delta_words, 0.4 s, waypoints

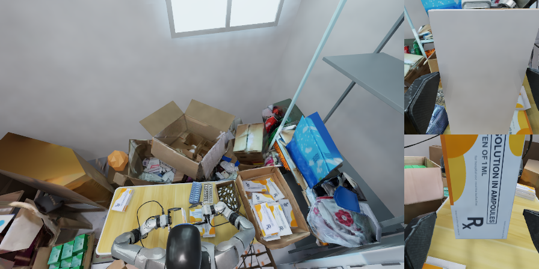R -86 963 253, -97 4 -24, -24 -16 96, 81. L -138 935 240, 98 -2 20, 21 19 -96, 75. Camera 1125, -2 74 67, 100 3 0

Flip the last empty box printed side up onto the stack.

R up 4 away 2 tipleft 1 open 1 L up 1 near 1 tipnear 1 ccw 1 tipright 1 close 10
